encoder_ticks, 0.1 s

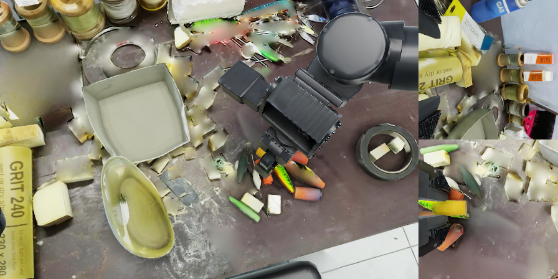R joints -84 -50 100 -109 -141 57 -60, 327 -172 34, 0 0 -100, 53 -85 0, 20. L joints 19 9 28 -154 -13 72 -55, 374 331 144, 79 -22 -57, -26 -96 0, 82. Camera 167 -3 767, 30 -8 -95, -26 -97 0
1093,1478,3186,808,440,2695,1362,20,2261,2152,2371,292,1901,2871,1421,82

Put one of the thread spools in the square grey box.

1084,1475,3185,803,425,2697,1353,10,2261,2152,2371,292,1901,2871,1421,82
